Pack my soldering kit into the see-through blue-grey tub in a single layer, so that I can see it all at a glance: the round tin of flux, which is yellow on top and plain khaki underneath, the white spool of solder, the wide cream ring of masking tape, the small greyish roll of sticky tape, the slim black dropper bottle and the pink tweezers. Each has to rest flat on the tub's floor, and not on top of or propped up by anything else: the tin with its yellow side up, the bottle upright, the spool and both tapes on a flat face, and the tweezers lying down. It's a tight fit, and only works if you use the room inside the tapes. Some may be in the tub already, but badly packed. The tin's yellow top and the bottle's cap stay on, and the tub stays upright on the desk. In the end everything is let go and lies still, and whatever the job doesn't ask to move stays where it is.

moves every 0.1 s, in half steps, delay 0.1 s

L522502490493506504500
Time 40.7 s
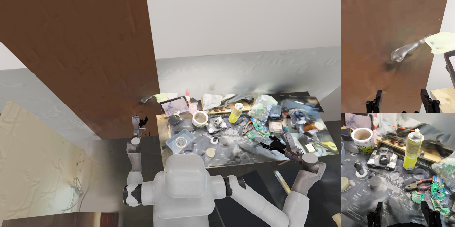C560 R643773356457560567584498555070e628741243 L438806419505528596600500495071e440800275

L543504481486512510500
L562500475482518513493
L569502471479520514493
L556496478484516510500
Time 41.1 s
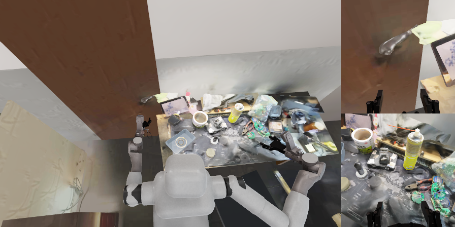C560 R643773356457560567584498555070e628741243 L447808414511540591599506486067e437800275

L555494480486516510495
L562500475482518513500
L555496480486516510500
L555496480484516510495
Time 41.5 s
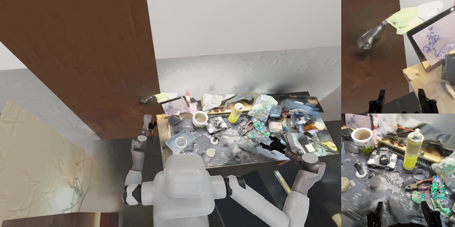C560 R643773356457560567584498555070e628741243 L460809409518553583596510472061e434798279

L562500475481518513495
L555494480486516512500
L555494480486516512495
L562502475486520512495
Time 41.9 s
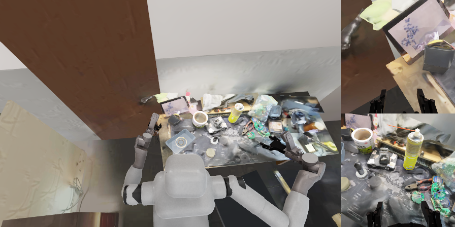C560 R643773356457560567584498555070e628741243 L469810404521564574592513462056e431796285

L544496485489512507500
L524498488489506507500e390424572
L529498485483510516495e388398604
L553502473476518520495e411384623
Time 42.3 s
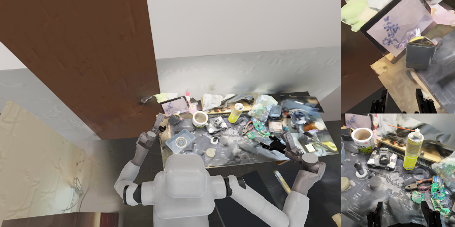C560 R643773356457560567584498555070e628741243 L479810401527569567588512453052e421790294

L545506473477516522500e440396609
L549508472477518524495e466396611
L555506472477522524500e490400610
L542498486486518518500
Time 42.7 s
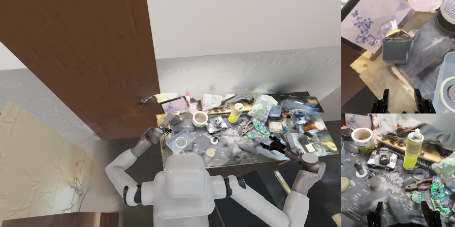C560 R643773356457560567584498555070e628741243 L490812394526582552580511441046e412774312

L545494489487516515495
L558502475481518513495e531426575
L548496486486516512500
L545498489489514513495
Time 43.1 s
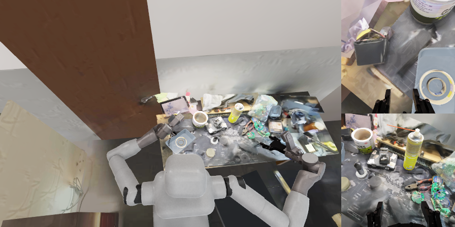C560 R643773356457560567584498555070e628741243 L501812389524590537571510430040e417760327

L556504478483516514495
L550500484487516514500e550424554
L541498490487514514492e550420545
L540500486486512512493
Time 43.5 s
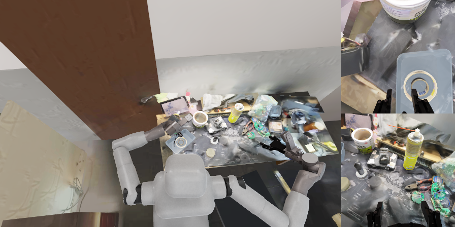C560 R643773356457560567584498555070e628741243 L511813385520595524562506422035e426747337

L538498488490512511495
L523500492493508506500e538446520
L517500496493506506500e534452514
L516500498496506507500
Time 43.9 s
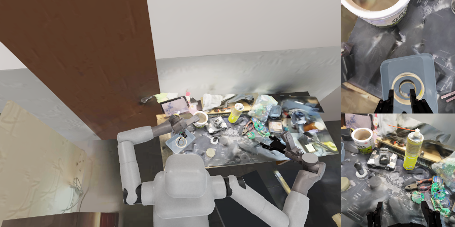C560 R643773356457560567584498555070e628741243 L519813381516598514556503417029e436736343

L519500495495506505500
L515502494495504503500e529468507
L510500498497504505500e526464506
L504498501
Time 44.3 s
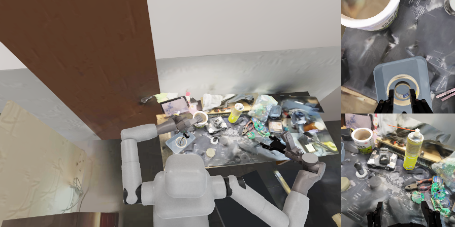C560 R643773356457560567584498555070e628741243 L522813380514599510553501415029e441731344

L508500498499502502500
L512502497497502503500e525470502
L511502495495504503500e529462501
L503498503
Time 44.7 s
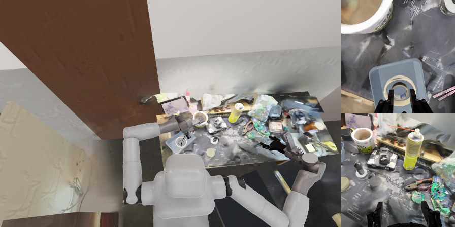C560 R643773356457560567584498555070e628741243 L524813379513599507551499414029e445727345

L498498507
hold
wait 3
L502526501
L505550503500504500500
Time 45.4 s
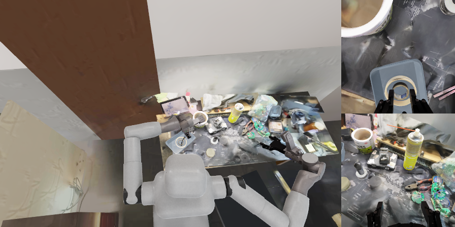C560 R643773356457560567584498555070e628741243 L524813380512599507551500414029e447725345

L508562498
L510560498498502499500e525506502
L508548498e525492500
L495538505
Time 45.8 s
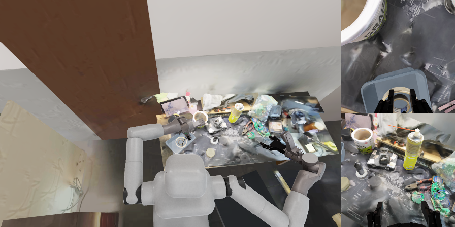C560 R643773356457560567584498555070e628741243 L526825380513599506548499412029e451729345

L497534503
L499538496
L492528492
L482518486e490492500
